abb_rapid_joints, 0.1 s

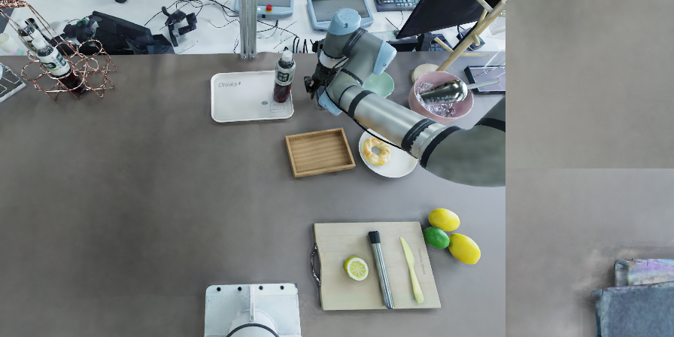R joints 54 -24 17 -54 124 45, 773 -269 19, -1 -1 -100, 1 -100 1, 40. L joints -88 -86 -97 -89 -130 -2, 466 835 228, -1 11 -99, -1 -99 -11, 88. Camera 175 -4 810, 36 -1 -93, -2 -100 0
T_ROB_R: MoveAbsJ [54.3,-23.6,17.4,-54.2,124.2,44.9], vmax, fine, tool0;
T_ROB_R: g_MoveTo 39.7;
T_ROB_L: MoveAbsJ [-87.8,-86.4,-97.2,-88.8,-129.7,-2.2], vmax, fine, tool0;
T_ROB_L: g_MoveTo 87.8;

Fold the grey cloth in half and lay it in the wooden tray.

T_ROB_R: MoveAbsJ [54.3,-24.2,18.1,-53.6,124.2,45.6], vmax, fine, tool0;
T_ROB_R: g_MoveTo 0.5;
